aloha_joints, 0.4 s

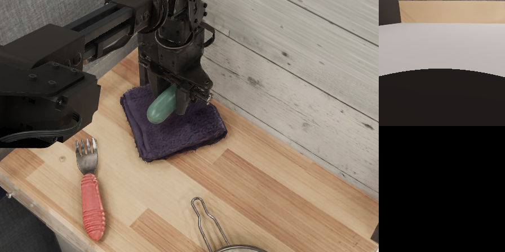R joints 18 30 -4 1 63 15, 373 119 49, -1 1 -100, 2 -100 -1, 24. Camera 37 -189 596, 46 39 -80, 65 -76 0
[0.308, 0.517, -0.068, 0.026, 1.106, 0.268, 0.46]

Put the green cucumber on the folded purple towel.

[0.321, 0.548, -0.058, 0.020, 1.047, 0.274, 0.18]
